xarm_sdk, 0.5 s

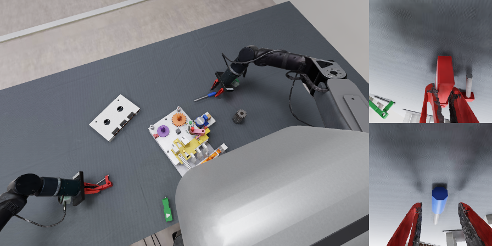R 538 -246 25, 1 46 -89, -100 3 0, 33. L 333 378 24, -21 -50 -84, 97 -4 -22, 11. Camera 169 76 773, 34 -15 -93, -40 -91 0
right.set_servo_cartesian([537.8, -245.7, 24.7, 179.9, 27.7, -91.8])
right.set_gripper_position(282)
left.set_servo_cartesian([332.8, 377.9, 24.2, -165.1, 29.5, 95.3])
left.set_gripper_position(91)

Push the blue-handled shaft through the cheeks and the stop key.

right.set_servo_cartesian([537.9, -240.8, 16.7, 179.9, 27.3, -91.6])
right.set_gripper_position(0)
left.set_servo_cartesian([332.6, 377.6, 24.1, -165.1, 29.5, 95.3])
left.set_gripper_position(0)
